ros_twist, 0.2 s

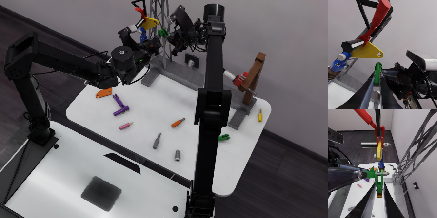R 414 22 341, 4 87 -48, 100 -4 0, 15. L 379 50 357, 100 -4 3, -4 -68 73, 12. Camera -399 -397 1233, 51 27 -82, 48 -88 0

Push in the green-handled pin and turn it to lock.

right_twist: {linear: {x: 0.000, y: 0.000, z: 0.000}, angular: {x: 0.00, y: 0.00, z: 0.00}}
right_gripper: {position: 0.000}
left_twist: {linear: {x: -0.013, y: -0.007, z: -0.004}, angular: {x: 0.05, y: -0.01, z: -0.02}}
left_gripper: {position: 0.000}
